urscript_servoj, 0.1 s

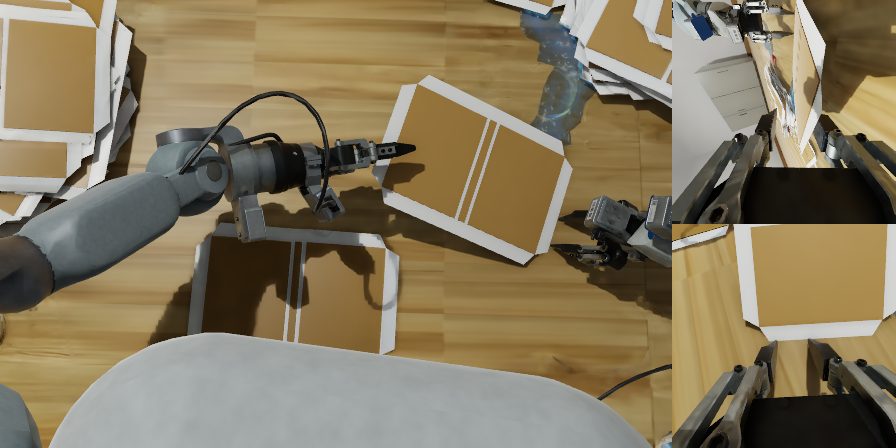R joints -49 50 -7 52 -2 15 -54, 372 -279 11, 11 56 -82, 98 -20 0, 40. L joints 40 -61 37 -57 82 -19 -33, 430 -31 114, 34 -89 -31, 8 35 -93, 39. Camera 101 11 1200, 20 3 -98, 14 -99 0
servoj([-0.8518, 0.8789, -0.1291, 0.9025, -0.0402, 0.2606, -0.9397]) # right
rq_move(154) # right
servoj([0.7038, -1.0563, 0.6503, -0.9995, 1.4315, -0.3278, -0.5836]) # left
rq_move(157) # left

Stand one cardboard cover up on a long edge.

rq_move(155) # right
servoj([0.7043, -1.0557, 0.6503, -1.0001, 1.4315, -0.3280, -0.5850]) # left
rq_move(168) # left
